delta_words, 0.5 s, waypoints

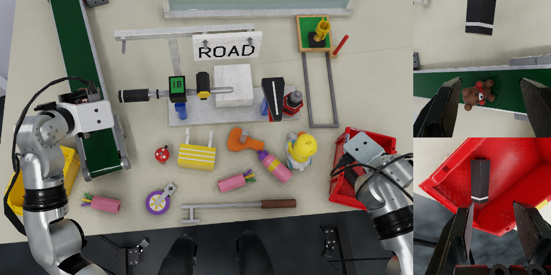R 350 725 129, 13 97 19, 78 -22 59, 38. L -226 650 256, 28 79 55, 14 54 -83, 52. Camera 821, 0 96 28, 100 0 0

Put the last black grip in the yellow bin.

R right 0 tipaway 0 open 1 L right 65 up 9 away 18 tipnear 3 cw 3 tipleft 5 close 1
